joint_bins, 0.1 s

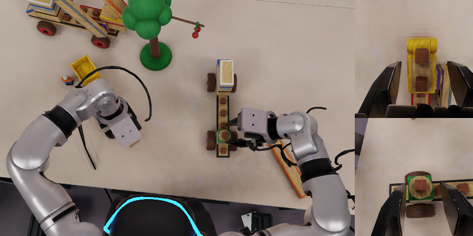R joints -64 -77 63 11 50 -1 72, 273 -137 106, -1 77 -64, 100 2 0, 36. L joints -93 60 -92 14 -21 -24 -80, 268 118 69, -19 -16 -97, -62 78 -1, 53. Camera 75 -31 917, 27 2 -96, 9 -100 0

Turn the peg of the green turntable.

128 128 128 128 128 129 128 0 128 128 128 128 128 128 128 159
